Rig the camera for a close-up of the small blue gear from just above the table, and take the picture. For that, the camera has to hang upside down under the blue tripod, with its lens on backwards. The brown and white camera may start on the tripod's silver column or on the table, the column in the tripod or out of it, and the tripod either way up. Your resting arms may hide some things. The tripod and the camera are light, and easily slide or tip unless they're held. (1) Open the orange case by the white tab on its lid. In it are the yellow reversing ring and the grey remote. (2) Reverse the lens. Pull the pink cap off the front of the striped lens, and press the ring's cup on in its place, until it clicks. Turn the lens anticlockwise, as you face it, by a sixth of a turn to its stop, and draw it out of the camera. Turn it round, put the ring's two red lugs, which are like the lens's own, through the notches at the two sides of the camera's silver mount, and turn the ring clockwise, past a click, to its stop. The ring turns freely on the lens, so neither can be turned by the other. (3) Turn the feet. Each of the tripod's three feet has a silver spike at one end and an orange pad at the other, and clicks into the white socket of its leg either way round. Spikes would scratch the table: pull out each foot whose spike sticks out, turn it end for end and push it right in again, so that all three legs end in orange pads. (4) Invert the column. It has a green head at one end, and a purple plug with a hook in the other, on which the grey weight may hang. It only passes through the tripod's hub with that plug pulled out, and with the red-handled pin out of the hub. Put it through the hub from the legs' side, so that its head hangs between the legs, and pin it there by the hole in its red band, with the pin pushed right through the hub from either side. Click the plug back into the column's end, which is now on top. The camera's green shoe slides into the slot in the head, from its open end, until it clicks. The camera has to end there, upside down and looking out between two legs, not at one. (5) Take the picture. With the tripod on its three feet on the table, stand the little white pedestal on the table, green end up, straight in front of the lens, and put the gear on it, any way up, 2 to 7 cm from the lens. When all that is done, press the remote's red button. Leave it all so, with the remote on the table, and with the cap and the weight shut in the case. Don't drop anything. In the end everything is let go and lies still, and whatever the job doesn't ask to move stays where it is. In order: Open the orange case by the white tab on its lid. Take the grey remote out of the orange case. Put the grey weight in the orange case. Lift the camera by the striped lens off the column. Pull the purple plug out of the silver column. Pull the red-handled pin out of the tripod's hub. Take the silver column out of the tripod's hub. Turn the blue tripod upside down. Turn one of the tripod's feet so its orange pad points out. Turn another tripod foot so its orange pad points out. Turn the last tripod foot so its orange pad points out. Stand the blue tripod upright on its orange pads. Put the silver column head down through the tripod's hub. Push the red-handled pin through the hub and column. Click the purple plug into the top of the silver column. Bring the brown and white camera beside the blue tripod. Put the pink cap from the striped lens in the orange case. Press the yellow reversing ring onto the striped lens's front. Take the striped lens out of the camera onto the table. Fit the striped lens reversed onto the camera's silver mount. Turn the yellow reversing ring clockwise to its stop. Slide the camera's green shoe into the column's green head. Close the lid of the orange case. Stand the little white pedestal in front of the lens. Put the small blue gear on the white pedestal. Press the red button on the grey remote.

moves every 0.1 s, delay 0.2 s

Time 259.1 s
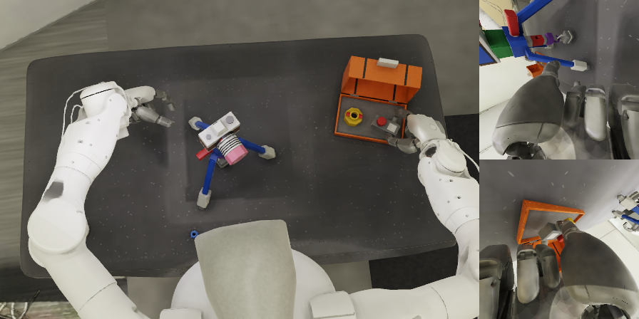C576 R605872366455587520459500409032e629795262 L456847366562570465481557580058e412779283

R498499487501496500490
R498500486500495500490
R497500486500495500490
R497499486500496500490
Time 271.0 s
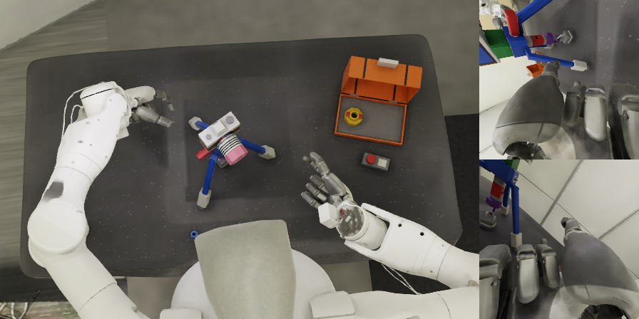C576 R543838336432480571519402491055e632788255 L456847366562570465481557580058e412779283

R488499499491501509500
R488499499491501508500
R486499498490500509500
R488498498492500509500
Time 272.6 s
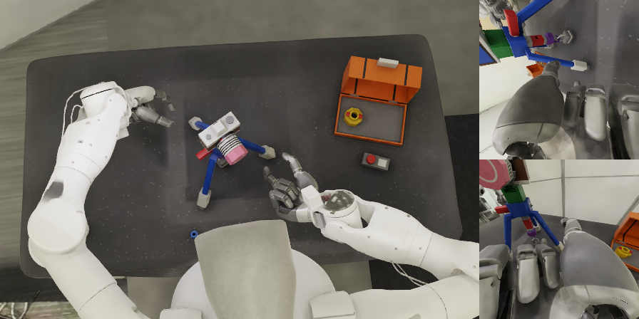C576 R522837334444490582566434536055e628798263 L456847366562570465481557580058e412779283

R488499498491500509500
R487499499490501510500
R489499499492501508500
R488500498491501508500
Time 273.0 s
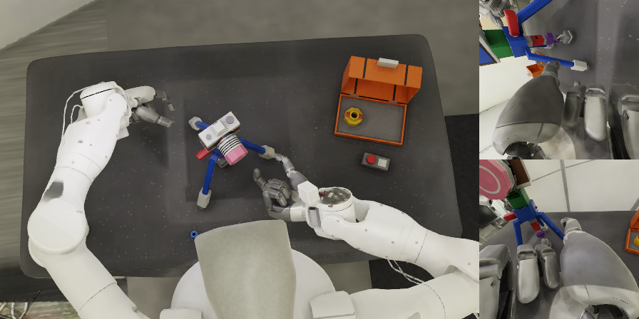C576 R517837333446494584574449544055e626801264 L456847366562570465481557580058e412779283

R487500499490501510500
R488500499492500509500
R490504500493500506500
R491509501493501505500
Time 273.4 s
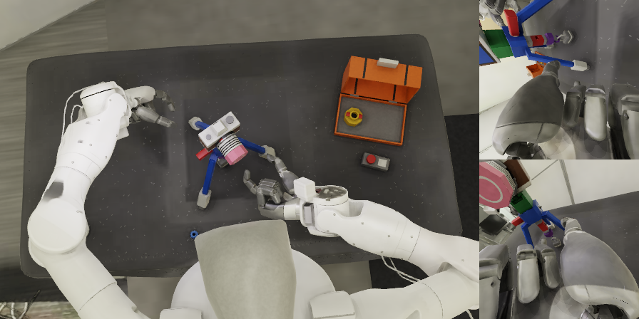C576 R512837332447498585580465549055e623805266 L456847366562570465481557580058e412779283

R490510501493501505500
R490510501493500504500
R494506501496500502500
R496507502497500502500
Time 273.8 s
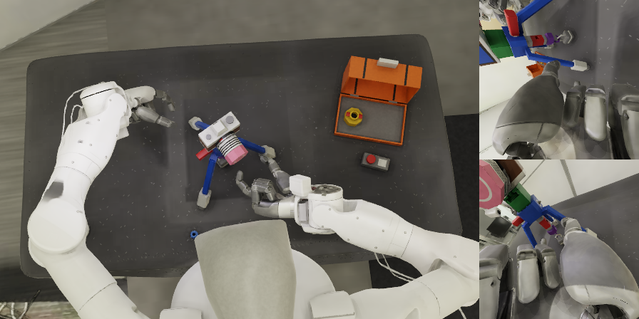C576 R508841333448503585582476551055e621809268 L456847366562570465481557580058e412779283

R495511503497500502500
R494512502496500501500
R494512502496500501500
R494513502496500501500
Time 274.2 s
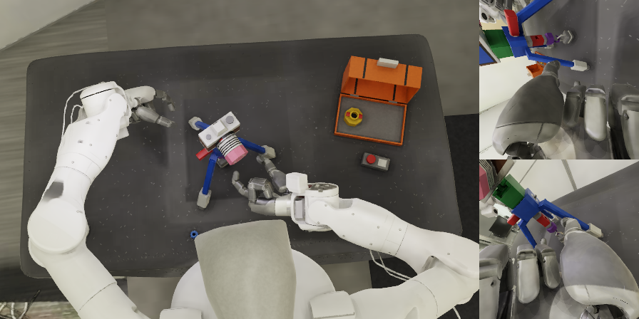C576 R506845334448506585583480552055e618812269 L456847366562570465481557580058e412779283

R494513502496500501500
R494512502496500502500
R496508501
R496508502498500501500
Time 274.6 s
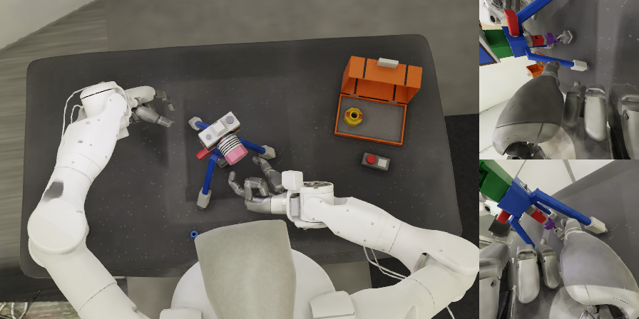C576 R504850335448510585583484553055e616815270 L456847366562570465481557580058e412779283

R495511503497500501500
R494513502496500501500
R494513502496500501500
R494512502497500501500
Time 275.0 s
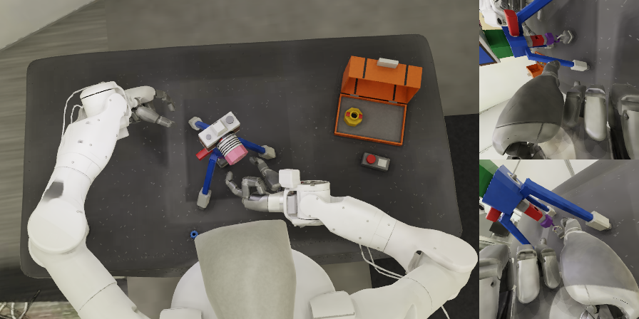C576 R502855336448513584584487553055e613817271 L456847366562570465481557580058e412779283

R495512502497500501500
R495513503497500501500
R494512503497500501500
R496507501
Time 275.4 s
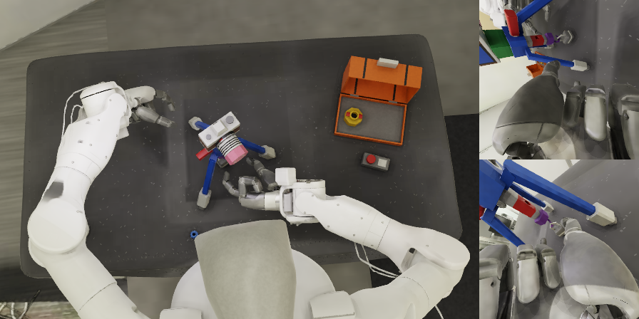C576 R500860337448517584584491554055e610819272 L456847366562570465481557580058e412779283

R497506501498500500500
R497509502497500500500
R496509502497500501500
R496507501
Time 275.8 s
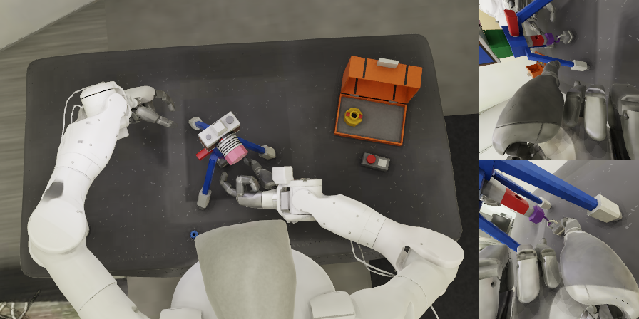C576 R499864338448520583584493554055e608821273 L456847366562570465481557580058e412779283

R496507501498500501500
R497507501
R497506501498500500500
R498505501
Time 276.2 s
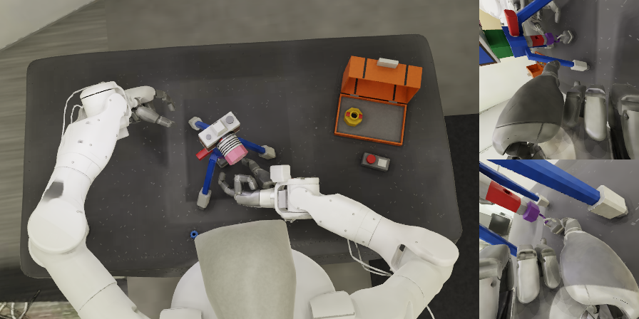C576 R498867338448521583584495554055e606823274 L456847366562570465481557580058e412779283

R498504501499500501500
R498504501
R498504501499500500500
R498503501
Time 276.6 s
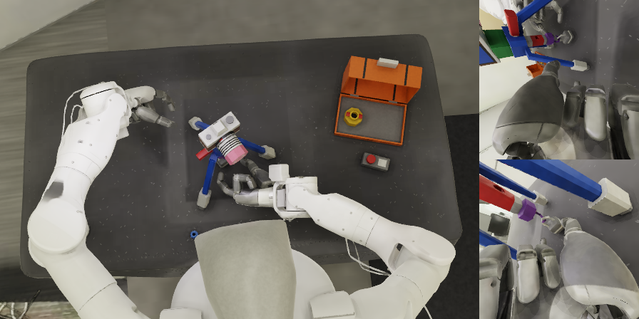C576 R497869339448522583584497554055e605824274 L456847366562570465481557580058e412779283

R498503501499500500500
R498503501
R498503501499500501500
R499503501
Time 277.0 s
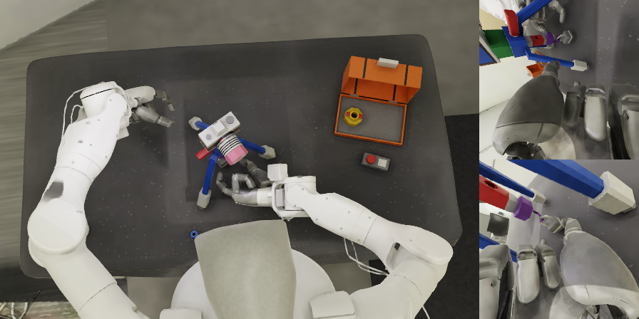C576 R496871339448524582584497554055e604824274 L456847366562570465481557580058e412779283

R499503500499500500500
R498503500
R498503501499500500500
R498503501
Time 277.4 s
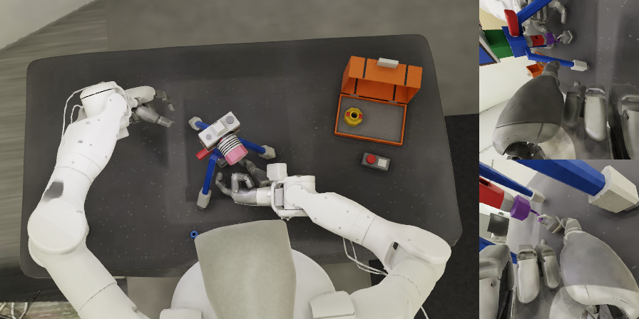C576 R496872339448524582584498554055e603825275 L456847366562570465481557580058e412779283

R498503501499500501500
hold
hold
hold
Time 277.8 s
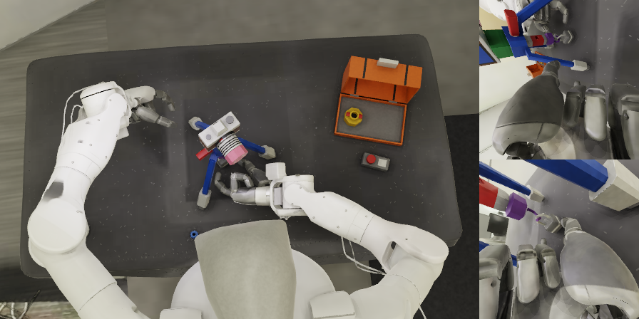C576 R495873340448525582584499554055e602825275 L456847366562570465481557580058e412779283

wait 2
R499501503
R497502505
R496501506
R496501505
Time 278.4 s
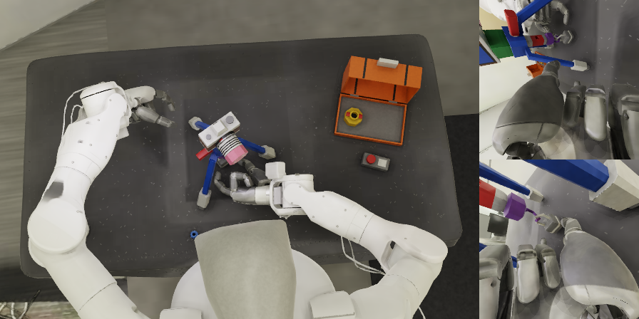C576 R495874341448525582584500554055e601826275 L456847366562570465481557580058e412779283

R497501505
R498501505500500499500
R498501504
R498501504
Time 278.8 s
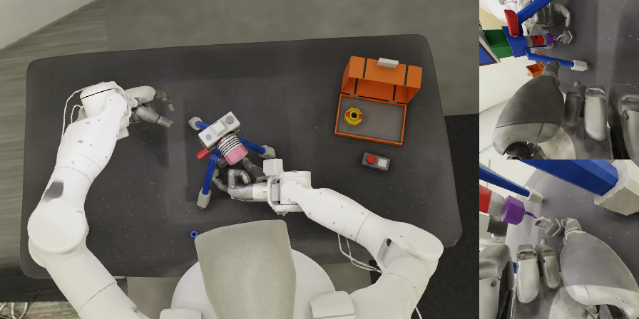C576 R493874343448525582584499554055e599826276 L456847366562570465481557580058e412779283

R498501503
R498500503
R498500502
R498500502
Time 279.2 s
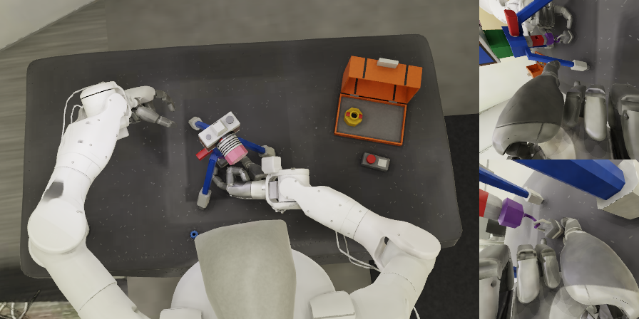C576 R493875344448526582584499554055e598826277 L456847366562570465481557580058e412779283

R499501503
R498501503
R498501503
R498500503
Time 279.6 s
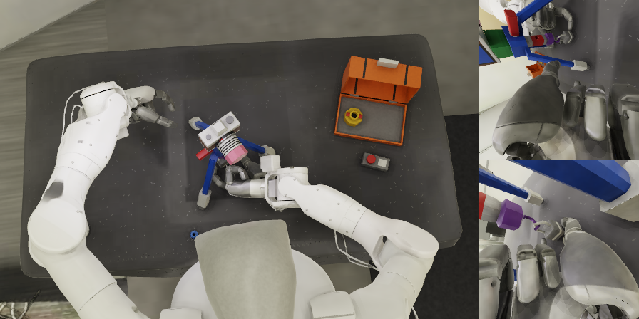C576 R492875345448526582584499554055e597827278 L456847366562570465481557580058e412779283

R498500503
R498501503
R498501503
R499500502500500500463
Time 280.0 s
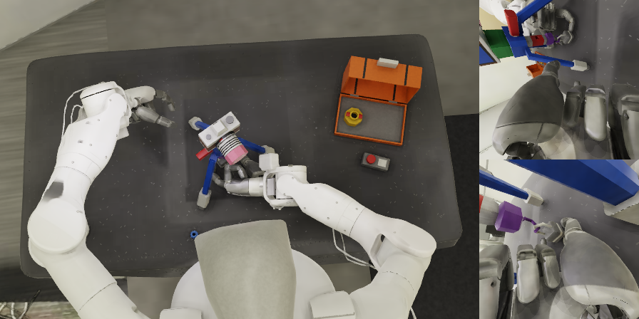C576 R491875346448526582584499554055e596827279 L456847366562570465481557580058e412779283

R500499501500500500463
R500499501500500500485
R500500501500500500489
R500500500500500500489
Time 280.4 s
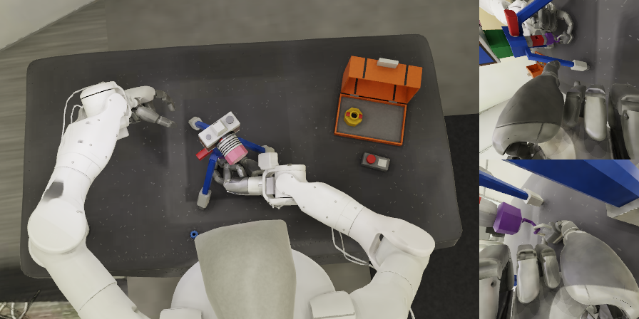C576 R491875347448526582584499554032e595827279 L456847366562570465481557580058e412779283

R500499500500500500489
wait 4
R500494500
R500488500
R501491501
R502498499
R503500496
